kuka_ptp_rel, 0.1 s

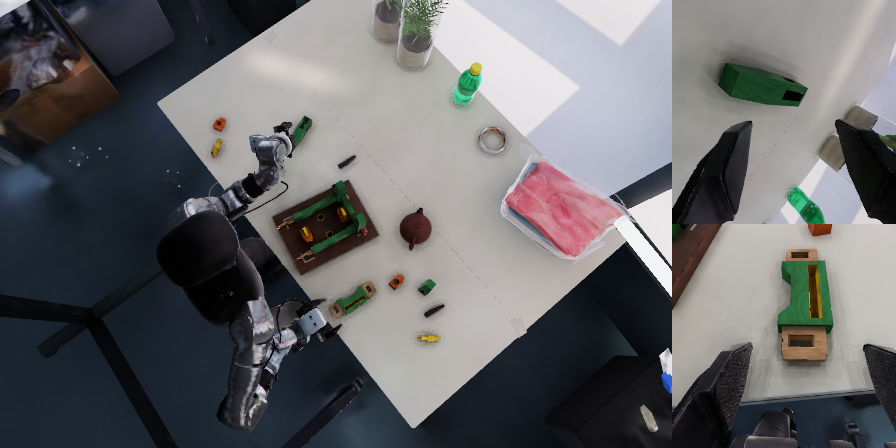R joints 54 -47 21 -38 31 -11 -29, 140 -201 26, 86 -9 -50, -10 -99 0, 73. L joints -34 15 -4 -1 -83 -59 81, 351 259 82, 56 42 -72, 39 63 67, 55. Camera 107 -282 1257, 15 21 -97, 79 -61 -1

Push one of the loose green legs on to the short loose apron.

R: GRIP(73.8)
L: PTP_REL {A1 -1.66, A2 -1.87, A3 2.97, A4 0.78, A5 -0.62, A6 -3.83, A7 -1.21}
L: GRIP(56.0)
